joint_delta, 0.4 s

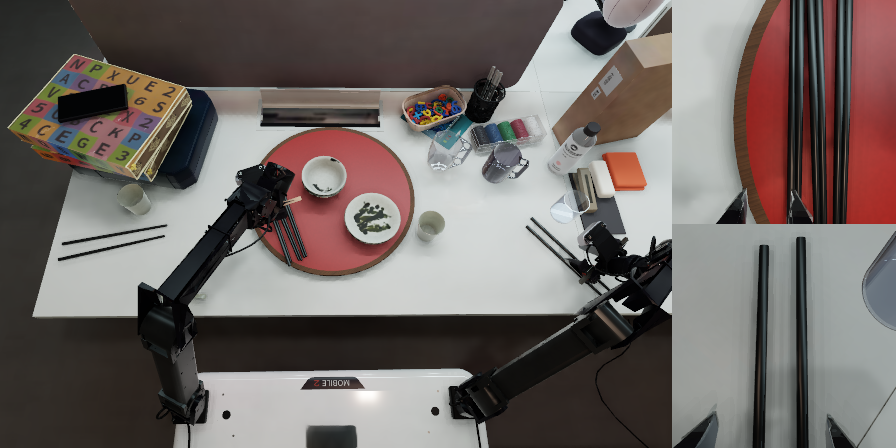R joints -57 134 109 -66 -40 -96, 334 -621 49, 51 36 -78, 61 -79 4, 51. L joints -27 111 97 -56 -18 -43, 421 150 129, 39 13 -91, 34 -94 1, 18. Camera 3 1 1024, 39 -2 -92, -2 -100 1

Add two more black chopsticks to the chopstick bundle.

R489541553454491475501 L500500500500499500499
